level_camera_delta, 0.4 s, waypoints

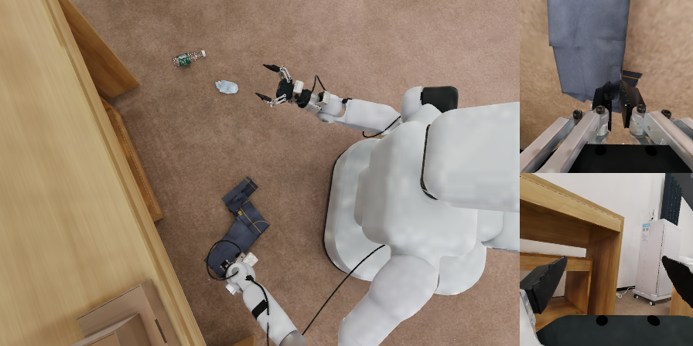R -3 938 488, -88 -42 21, 27 -10 96, 98. L -136 1320 -174, -26 96 -7, 67 13 -73, 12. Camera 1441, 0 98 18, 100 0 0

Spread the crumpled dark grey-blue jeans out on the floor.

L494537467508498492488
